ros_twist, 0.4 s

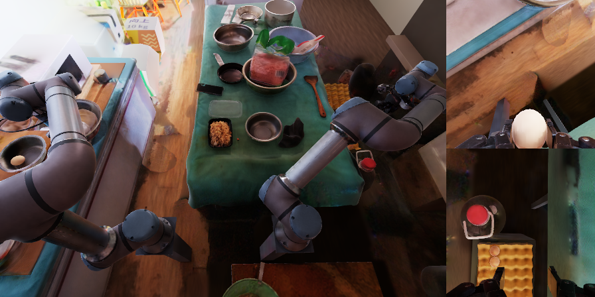R 592 -854 463, -1 15 -99, -2 99 15, 56. L 360 624 639, -7 -22 -97, 81 -58 7, 42. Camera -194 -15 1405, 53 1 -85, -1 -100 -2

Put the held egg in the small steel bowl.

right_twist: {linear: {x: 0.057, y: -0.059, z: -0.273}, angular: {x: -0.20, y: -0.01, z: 0.00}}
right_gripper: {position: 0.056}
left_twist: {linear: {x: -0.038, y: 0.256, z: -0.003}, angular: {x: 0.24, y: -0.10, z: -0.17}}
left_gripper: {position: 0.025}
